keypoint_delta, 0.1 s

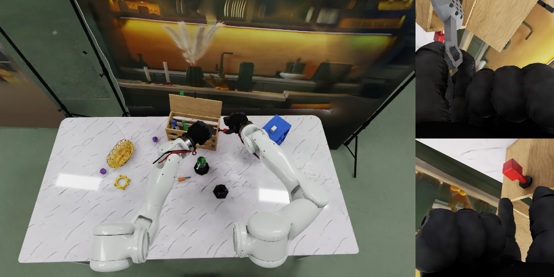R 108 1104 692, -58 82 3, -4 1 -100, 32, tips -4 -124 193, 1 -177 195, 10 -130 121, 20 -128 110, 29 -125 98. L -5 1031 623, 10 89 44, 57 -41 71, 24, tips -40 139 183, -38 183 183, -16 137 116, -2 136 108, 9 134 100. Camera 1298, 0 87 50, 100 0 0

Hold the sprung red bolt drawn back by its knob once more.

R528527506494488524479487516t501499500i501501500 L510482551488525452521501480t500500500i500500500
